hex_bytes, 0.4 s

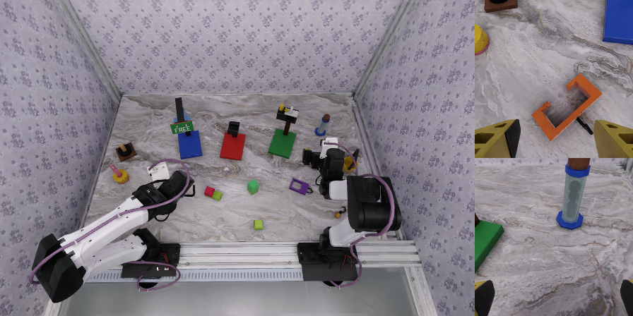R 328 886 549, 9 45 89, 100 -4 -8, 93. L -262 841 380, -29 71 64, 93 5 37, 55. Camera 957, -1 86 50, 100 1 0

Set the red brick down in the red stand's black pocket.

800800800800800800000750A397115AC70BA356C6
